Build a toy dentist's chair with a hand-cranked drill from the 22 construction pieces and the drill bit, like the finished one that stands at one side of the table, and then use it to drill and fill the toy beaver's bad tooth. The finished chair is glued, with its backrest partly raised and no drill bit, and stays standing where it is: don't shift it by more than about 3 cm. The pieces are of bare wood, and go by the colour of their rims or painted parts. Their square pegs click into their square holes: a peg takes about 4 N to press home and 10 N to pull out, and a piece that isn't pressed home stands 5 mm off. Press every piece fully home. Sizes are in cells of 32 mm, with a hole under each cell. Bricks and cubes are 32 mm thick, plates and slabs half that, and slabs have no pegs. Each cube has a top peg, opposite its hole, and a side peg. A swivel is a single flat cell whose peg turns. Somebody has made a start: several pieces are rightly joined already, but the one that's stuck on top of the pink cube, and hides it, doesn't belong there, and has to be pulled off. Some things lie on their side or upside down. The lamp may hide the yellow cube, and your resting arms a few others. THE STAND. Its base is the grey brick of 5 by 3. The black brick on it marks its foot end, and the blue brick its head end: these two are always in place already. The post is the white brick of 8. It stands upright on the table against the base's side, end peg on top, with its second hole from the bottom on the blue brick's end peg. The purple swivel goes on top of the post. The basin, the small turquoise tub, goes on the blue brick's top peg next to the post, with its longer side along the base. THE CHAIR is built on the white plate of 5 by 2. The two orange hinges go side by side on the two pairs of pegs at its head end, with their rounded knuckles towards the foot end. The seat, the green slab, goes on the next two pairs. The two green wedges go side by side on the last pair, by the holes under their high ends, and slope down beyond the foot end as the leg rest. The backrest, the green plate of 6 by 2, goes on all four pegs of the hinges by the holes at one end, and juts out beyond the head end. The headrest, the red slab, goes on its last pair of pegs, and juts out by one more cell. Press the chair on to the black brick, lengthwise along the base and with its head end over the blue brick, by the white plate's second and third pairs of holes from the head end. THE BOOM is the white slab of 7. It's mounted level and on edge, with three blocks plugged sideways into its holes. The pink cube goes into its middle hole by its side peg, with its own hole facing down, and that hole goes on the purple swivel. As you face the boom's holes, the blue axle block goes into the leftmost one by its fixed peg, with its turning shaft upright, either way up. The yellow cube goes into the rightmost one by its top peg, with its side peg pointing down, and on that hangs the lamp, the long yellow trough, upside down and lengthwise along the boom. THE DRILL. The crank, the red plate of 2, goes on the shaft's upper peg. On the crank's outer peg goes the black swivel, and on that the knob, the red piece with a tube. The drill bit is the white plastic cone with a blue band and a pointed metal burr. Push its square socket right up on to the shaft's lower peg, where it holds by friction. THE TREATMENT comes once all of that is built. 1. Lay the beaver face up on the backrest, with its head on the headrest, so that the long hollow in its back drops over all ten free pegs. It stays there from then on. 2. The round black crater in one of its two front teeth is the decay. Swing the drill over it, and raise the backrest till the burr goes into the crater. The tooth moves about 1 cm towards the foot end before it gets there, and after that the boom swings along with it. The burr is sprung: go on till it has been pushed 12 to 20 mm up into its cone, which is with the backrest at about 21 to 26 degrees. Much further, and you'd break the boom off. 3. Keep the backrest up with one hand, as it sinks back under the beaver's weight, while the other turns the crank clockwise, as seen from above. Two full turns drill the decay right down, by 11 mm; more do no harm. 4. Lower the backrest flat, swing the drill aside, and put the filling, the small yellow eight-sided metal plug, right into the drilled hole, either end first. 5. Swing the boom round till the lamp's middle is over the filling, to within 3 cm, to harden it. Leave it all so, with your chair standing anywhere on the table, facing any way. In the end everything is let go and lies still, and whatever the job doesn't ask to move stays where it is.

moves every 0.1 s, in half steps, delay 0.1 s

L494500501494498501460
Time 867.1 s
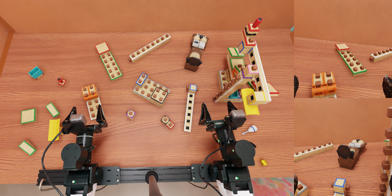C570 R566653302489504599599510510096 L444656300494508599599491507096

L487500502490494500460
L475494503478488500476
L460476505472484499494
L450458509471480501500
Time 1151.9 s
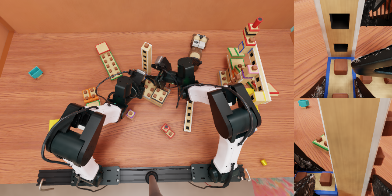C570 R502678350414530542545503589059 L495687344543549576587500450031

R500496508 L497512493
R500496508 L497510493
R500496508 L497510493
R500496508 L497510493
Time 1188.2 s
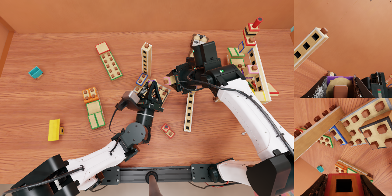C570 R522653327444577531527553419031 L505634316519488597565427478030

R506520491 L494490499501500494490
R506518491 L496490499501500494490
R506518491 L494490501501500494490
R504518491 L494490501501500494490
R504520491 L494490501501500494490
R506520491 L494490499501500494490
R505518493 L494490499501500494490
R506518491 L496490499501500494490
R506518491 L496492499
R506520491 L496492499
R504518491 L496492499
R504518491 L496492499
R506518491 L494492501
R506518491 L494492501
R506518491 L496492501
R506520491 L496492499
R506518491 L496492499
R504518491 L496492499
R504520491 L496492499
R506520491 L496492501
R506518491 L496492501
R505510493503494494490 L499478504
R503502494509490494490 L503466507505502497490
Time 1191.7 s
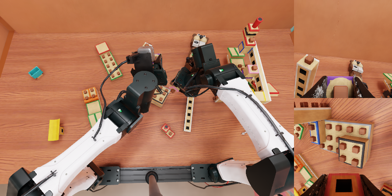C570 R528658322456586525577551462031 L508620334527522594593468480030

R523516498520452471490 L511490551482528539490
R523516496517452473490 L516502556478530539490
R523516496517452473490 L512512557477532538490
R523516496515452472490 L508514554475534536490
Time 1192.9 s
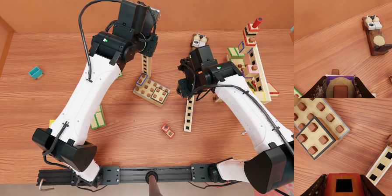C570 R537664319473595518591519536031 L503624352535568565589499454030

R530544479500448476490 L502528502494506501490
R531546475499448475490 L500530502494504501490
R531550473496448477490 L500530502494504501490
R532552471494448477490 L498530502492502500490
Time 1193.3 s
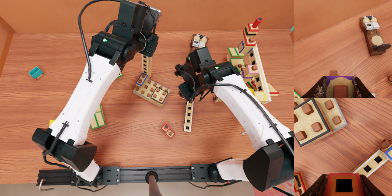C570 R539668318479597515581508559031 L504623352536567564588499452030

R534552470492448476490 L498532502491502502490
R534550470492448476490 L498532502491502502490
R534548470492448478490 L498532502491502502490
R532546469492448480490 L498532502491502502490
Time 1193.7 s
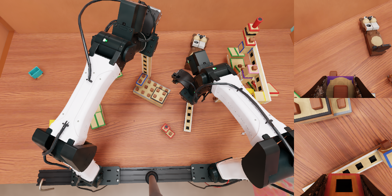C570 R543672316486598511563500578031 L504623352537567565588499452030

R533546467489450482490 L498532502491502502490
R530542469489454482490 L498530502491502502490
R528538471488462486490 L498526500494502501490
R526534472488464486490 L498518498
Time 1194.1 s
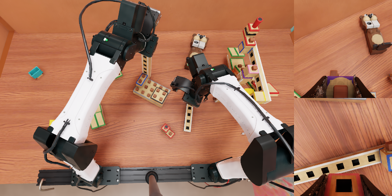C570 R546676314492599507542497591031 L504625353536569563587498451030

R524534472488466488490 L500512498
R524534472490468488490 L500506500
R522532471490472490490
R521530473490474490490 L500504500
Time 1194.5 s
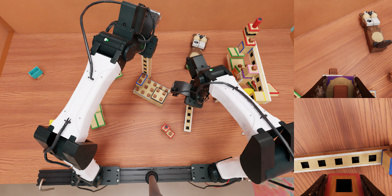C570 R548678312496600504526497597031 L504627353537570562587498451030

R517526477491482492490 L500504500
R514524478491490494490
R512522478491496496490 L498504500
R512522478491498496490
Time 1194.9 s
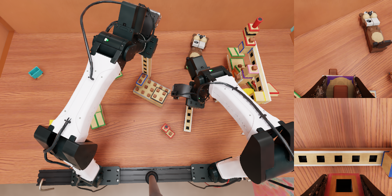C570 R549678312498600503517497599031 L504627353537570562587498451030

R512522480491500496490
R512522480491502496490
R512522480491502496490
R512520480491502496490
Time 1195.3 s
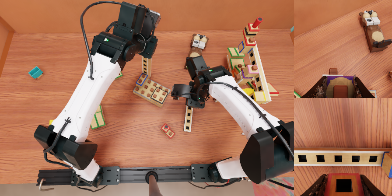C570 R549679312498600503516497599031 L504628353537570561587497451030

R512520480491502496490
R510520481492502499490
R510520481492502499490
R510520479492502499490
R510520479490502498490
R510520479491502496490
R510520479492502499490
R510518481492502499490
R510518479492502499490
R510518479492502499490
R510518479492502499490
R510518479492502499490
R510518479492502499490
R507514485494502499490
R504508491
R501504496
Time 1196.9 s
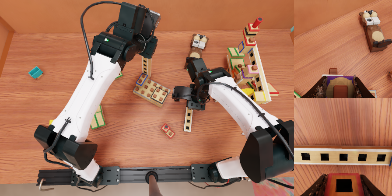C570 R550681310499600500516500599031 L504628353537570561587497451030

hold
hold
L498506502
L493514503498500502490
L491518504
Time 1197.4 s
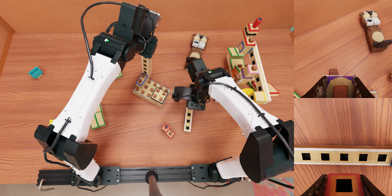C570 R550681310499600500516500599031 L503628353537570562587498451030

L493514505
L495514507
L494510511
L494508511500502500490
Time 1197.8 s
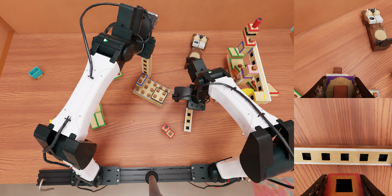C570 R550681309499600499516501599031 L502630354536570561587498451030

L500506510502502498490
L505504507
L506508501
L504506501
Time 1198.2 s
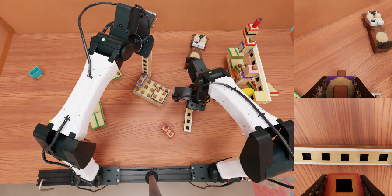C570 R550681309499600499516501599031 L501629355537569562587498451030

L504506501
L504506501
L504506503
L504506501
L504506501
L504506503
L504506501
L504506501
L504506503
L504506501
L504506503
L504506503
L504506501
L504506501
L504506501
L504504503
L504506501
L504506503
L504506503
L504506501
L504506501
L504506503
L504506503
L504504503
L504506501
L504504503
L504506503
L504506501
L504506501
L504506501
L504506503
L504506503
L504506503
L504506503
L504504503
L504504503
L504504503
L504504503
L502504502
L502504502
L504504503
L502504502
L502504502
L502504502
L504504503
L502504502
L502504502
L502504502
L502504502
L502504502
L502504502
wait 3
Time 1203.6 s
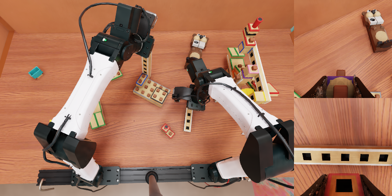C570 R550681309499600499517501599031 L501630355537569562587497450030

L502496500
L502494500
L496496497504500499490
L493494493504498499490
L494498491
L492500486
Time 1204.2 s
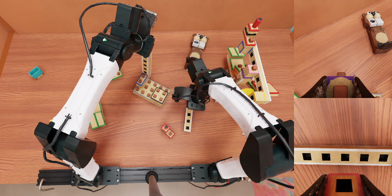C570 R550681309499600499517501599031 L502630356537569562587498450030

L494498489
L498502489500500500490
L496502489
L496502489
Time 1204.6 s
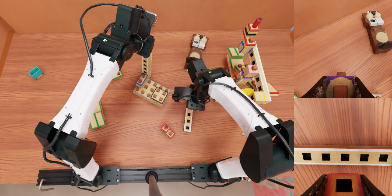C570 R550681309499600499517501599031 L502631356537569562587498450030

L496502489
L496502489
L496502489
L496502489
L496502489
L498502491
L499494496
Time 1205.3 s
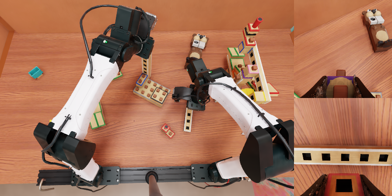C570 R550681309499600499517501599030 L501632355537569562587498450030

L499490496
L499490496
L499490496
L499490496
L499490496
L499490496
L498490498
L500492498
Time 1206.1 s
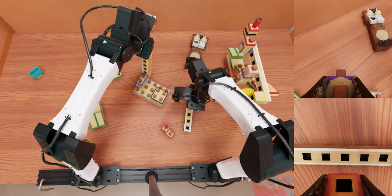C570 R550681309499600499517501599030 L501632355537569562587498450030

L500494498
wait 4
L500500500
L500504500
L500506498498498498490
